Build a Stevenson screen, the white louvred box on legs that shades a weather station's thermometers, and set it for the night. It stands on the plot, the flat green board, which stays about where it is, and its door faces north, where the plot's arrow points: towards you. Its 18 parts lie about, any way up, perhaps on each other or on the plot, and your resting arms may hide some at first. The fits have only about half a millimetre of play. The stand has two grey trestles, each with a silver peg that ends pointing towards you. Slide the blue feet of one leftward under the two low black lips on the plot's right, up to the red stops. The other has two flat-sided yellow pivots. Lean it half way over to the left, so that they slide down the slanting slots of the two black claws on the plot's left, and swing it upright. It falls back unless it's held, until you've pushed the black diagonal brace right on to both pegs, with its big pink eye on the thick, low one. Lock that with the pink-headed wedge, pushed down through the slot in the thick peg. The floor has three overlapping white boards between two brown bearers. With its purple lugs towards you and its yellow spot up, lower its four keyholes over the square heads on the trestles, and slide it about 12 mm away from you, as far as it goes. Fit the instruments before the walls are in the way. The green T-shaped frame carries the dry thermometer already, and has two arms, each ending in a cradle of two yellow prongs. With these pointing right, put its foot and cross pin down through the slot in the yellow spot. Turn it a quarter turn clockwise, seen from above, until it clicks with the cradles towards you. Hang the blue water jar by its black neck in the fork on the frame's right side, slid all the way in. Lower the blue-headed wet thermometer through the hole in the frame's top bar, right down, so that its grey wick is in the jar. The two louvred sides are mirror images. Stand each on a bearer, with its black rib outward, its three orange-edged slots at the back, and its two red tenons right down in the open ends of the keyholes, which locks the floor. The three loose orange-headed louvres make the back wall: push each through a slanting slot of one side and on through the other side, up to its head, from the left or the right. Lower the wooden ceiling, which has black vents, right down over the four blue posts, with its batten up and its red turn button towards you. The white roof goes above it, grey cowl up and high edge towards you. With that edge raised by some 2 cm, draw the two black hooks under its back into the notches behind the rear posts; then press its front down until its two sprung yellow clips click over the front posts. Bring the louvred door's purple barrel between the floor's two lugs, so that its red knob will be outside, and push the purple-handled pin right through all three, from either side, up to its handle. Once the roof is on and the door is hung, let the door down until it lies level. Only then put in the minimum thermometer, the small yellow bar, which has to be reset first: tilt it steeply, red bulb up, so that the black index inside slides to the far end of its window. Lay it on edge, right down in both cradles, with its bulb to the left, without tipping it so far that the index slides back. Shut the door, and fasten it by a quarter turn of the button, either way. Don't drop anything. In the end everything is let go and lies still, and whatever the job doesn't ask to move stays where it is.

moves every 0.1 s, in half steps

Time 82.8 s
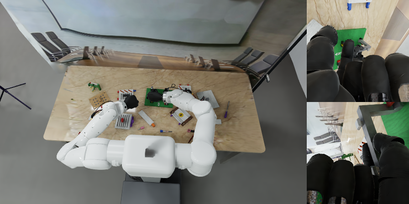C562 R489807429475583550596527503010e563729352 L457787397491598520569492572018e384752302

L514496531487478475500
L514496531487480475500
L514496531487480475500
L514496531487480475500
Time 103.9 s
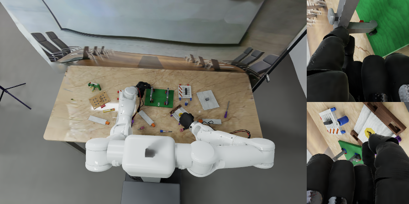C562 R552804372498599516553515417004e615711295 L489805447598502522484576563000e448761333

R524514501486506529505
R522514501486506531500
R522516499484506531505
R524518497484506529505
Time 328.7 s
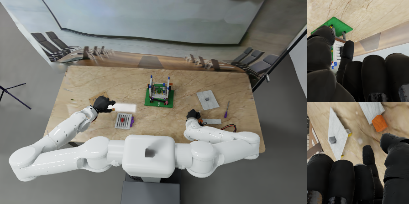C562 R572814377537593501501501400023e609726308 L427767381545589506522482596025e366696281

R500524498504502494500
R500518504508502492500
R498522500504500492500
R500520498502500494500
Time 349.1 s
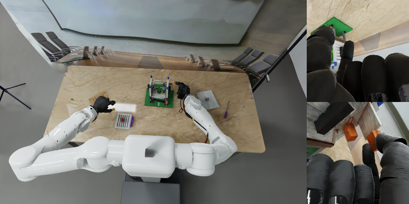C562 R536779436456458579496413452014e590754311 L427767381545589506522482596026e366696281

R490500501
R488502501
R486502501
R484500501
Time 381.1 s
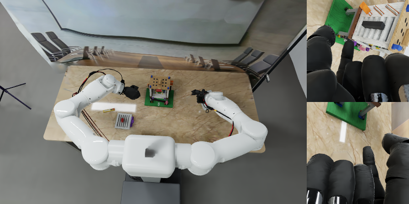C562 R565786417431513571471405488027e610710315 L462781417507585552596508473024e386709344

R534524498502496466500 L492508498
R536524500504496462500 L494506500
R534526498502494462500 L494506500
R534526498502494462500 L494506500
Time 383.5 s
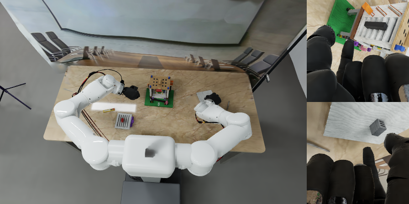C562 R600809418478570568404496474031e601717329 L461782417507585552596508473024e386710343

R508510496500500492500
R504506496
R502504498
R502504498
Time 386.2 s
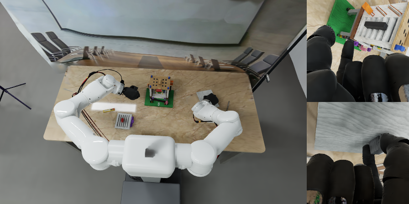C562 R599819423481571568404500474020e593724335 L461782417507585552596508473024e386710343

R498484500
R498466500
R498452504
R498450506
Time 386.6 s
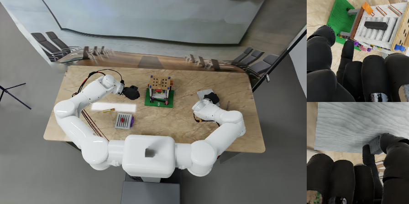C562 R599813422481571567404500474020e596721334 L461782417507585552596508473024e386710343

R498470506
R498486506
R498494504
R500494504
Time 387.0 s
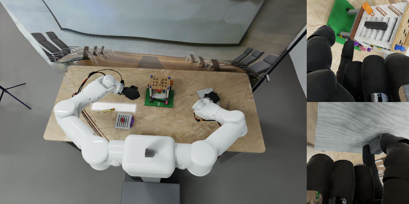C562 R599811422481571568404499474020e597720333 L461782417507585552596508473024e386710343

R500494504
R500496504
R500498504
R500498504
hold
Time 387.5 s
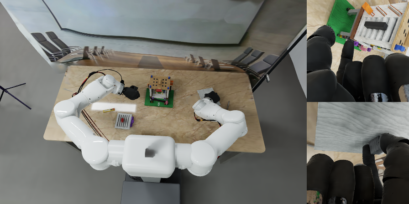C562 R599810423481571568403500474020e597719333 L461782417507585552596508473024e386710343

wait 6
R468464510502488496490
R439430517504476494490
R427414522504472492490
R431418520504472492490
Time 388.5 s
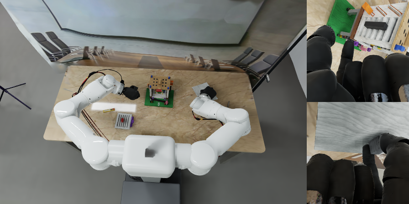C562 R589799426475571566408504461020e599714333 L461782417507585552596508473024e386710343

R429418520504472494490
R431418520504472492490
R431416520504472492490
R431416520504472492490e491436511
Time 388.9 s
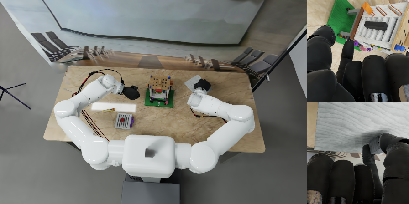C562 R573780431464571561420510441020e599703333 L461782417507585552596508473024e386710343

R429414520504472492490e485432513
R429414522505472490490
R429414522506472492490
R429418520504472492490
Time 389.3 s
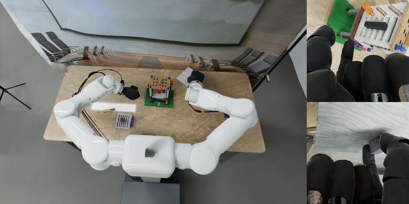C562 R558763435457572555434516427020e596690335 L461782417507585552596508473024e386710343

R429414522504472492490
R429414522504472492490e466430506
R431414522505472490490e464432506
R433416522505472490490
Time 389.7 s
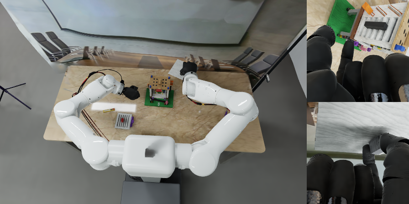C562 R542746440450573546452521415020e590678336 L461782417507585552596508473024e386710343

R437436513502476494490
R440452507498478498490
R456472502496484498490
R458484498492486500490
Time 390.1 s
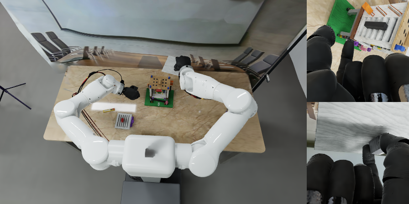C562 R531738440445575536465519408020e586672336 L461782417507585552596508473024e386710343

R447498491488482505490
R441510483484482509490
R443522477480484509490
R445534475476484509490
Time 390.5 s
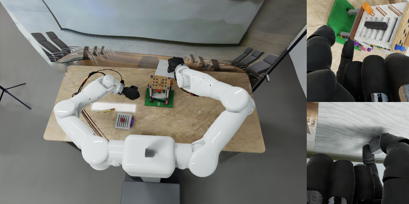C562 R519741436437575519477505403020e583671338 L461782417507585552596508473024e386710343

R447538475477484511490
R465528482484490507490
R471526486488492505490
R469526486486492507490
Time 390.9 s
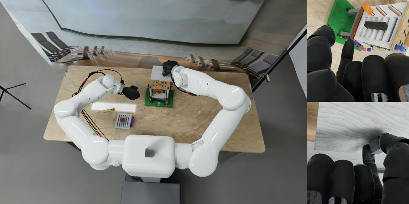C562 R511746433432573505485492401020e581672341 L461782417507585552596508473024e386710343

R471526486486492507490
R479520489490494505490
R488520495494498502490
R494522500496498502490
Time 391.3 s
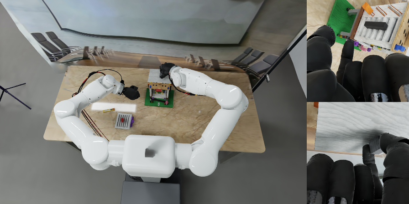C562 R507750431430571498489486402020e579674343 L461782417507585552596508473024e386710343

R496520502
R496518502
R496518500498498500490
R496518500
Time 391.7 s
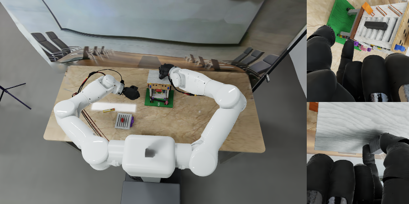C562 R506753431429570496490484402020e578676344 L461782417507585552596508473024e386710343

R498518502496500500490
R498514500
R500506500
hold
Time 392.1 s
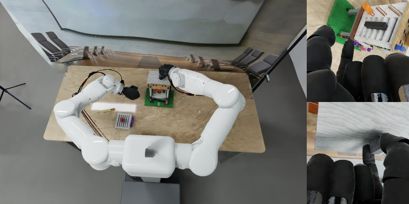C562 R506755432429570495490483402020e578677345 L461782417507585552596508473024e386710343

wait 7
R502500502502498502490
R504500502
R508508504
R506512502
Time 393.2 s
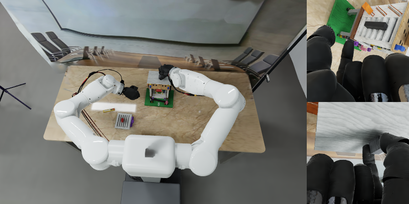C562 R506756432428569495491483402020e578678345 L461782417507585552596508473024e386710343

R506514502
R504510502
R504510502
R502512500
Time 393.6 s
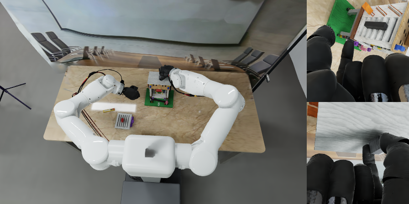C562 R506757432428569495491483402020e578679345 L461782417507585552596508473024e386710343

R502512500
R502510500
R502506502
R502504502
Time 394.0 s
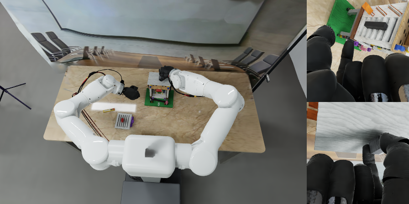C562 R506759432428569495491483402020e578679346 L461782417507585552596508473024e386710343

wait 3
R500500500
hold
R498500494
R497500490
R499500488
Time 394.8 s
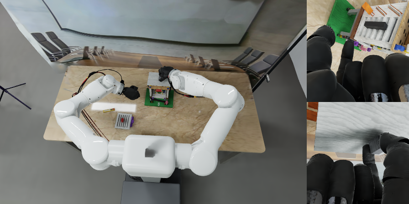C562 R506759431428570495491484402020e578679346 L461782417507585552596508473024e386710343

R502500492
R502500496
hold
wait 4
R500502498504502500490
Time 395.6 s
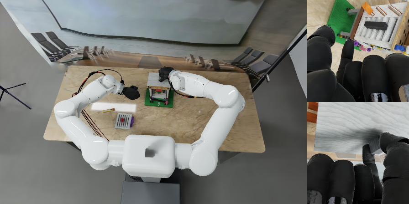C562 R506759430428570496491484402020e578679345 L461782417507585552596508473024e386710343

R500506498508502498490
R500506498510500497490
R500506498510500499490
R500508496510500499490
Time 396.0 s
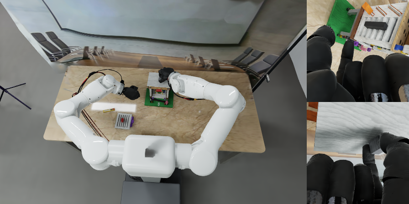C562 R505760430429571501490491401020e579679345 L461782417507585552596508473024e386710343

R500508496510500499490
R502508496508500500490
R502510498508500498490
R502508498
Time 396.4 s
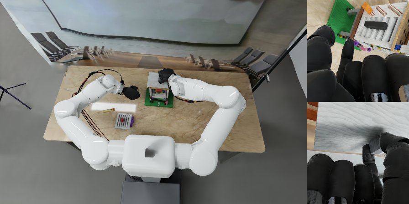C562 R505760429429571505490498400020e580680345 L461782417507585552596508473024e386710343

R502506498
R500504500
R502504500
R502504500
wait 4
R504504500500500500514
R508506498
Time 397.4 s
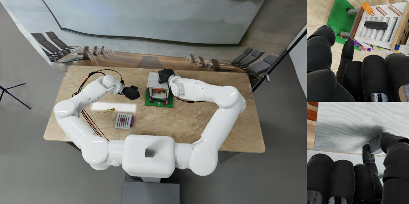C562 R506761429430571506490498400022e580680345 L461782417507585552596508473024e386710343

R512508497500500500513
R510506495500500500506
R506506496
R500504496
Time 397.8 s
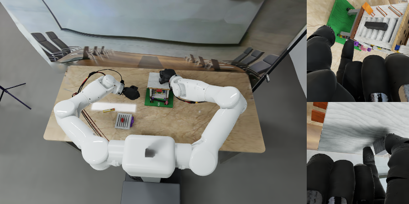C562 R508761429430571506490499401030e581680344 L461782417507585552596508473024e386710343

R500504496
R500504496
R500504496
R500504496
R500504496
R500504496
R510472495
R522442495
R515412477502494496500
R502402456504488492500
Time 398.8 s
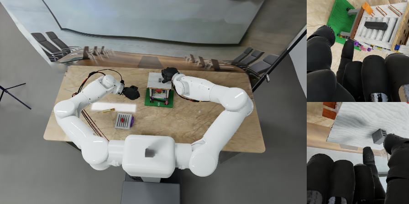C562 R511752424432573502493497400030e585674338 L461782417507585552596508473024e386710343

R489404437503482490500
R484408427503480490500
R472430431506482492500
R467452442506484496500
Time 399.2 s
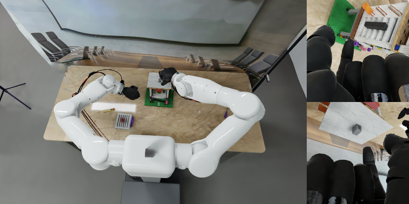C562 R507738410437578495506498400030e588664328 L461782417507585552596508473024e386710343

R465466444504484496500
R459474446506486498500
R453482446508486500500
R451486445506486500500
